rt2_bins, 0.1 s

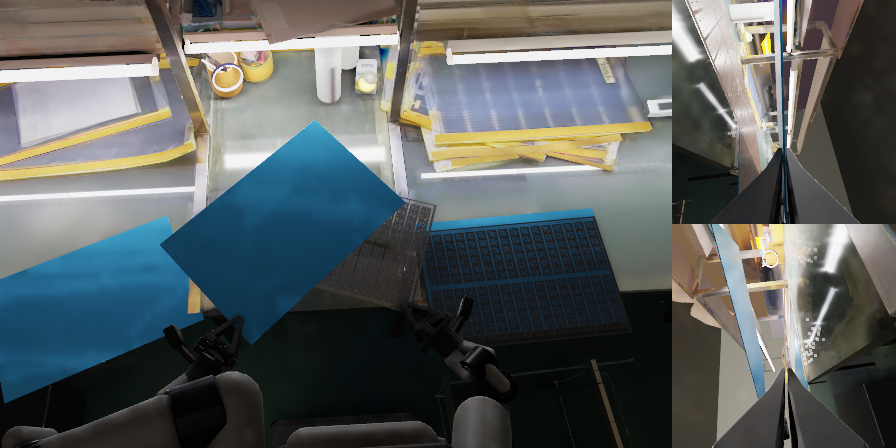R 327 -129 85, 76 65 -9, -12 1 -99, 2. L 294 214 152, 82 -57 9, -11 0 99, 3. Camera -15 34 1224, 43 -2 -90, -5 -100 0

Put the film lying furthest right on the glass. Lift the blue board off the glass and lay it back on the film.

0 119 148 119 126 125 124 255 128 128 128 128 127 127 255
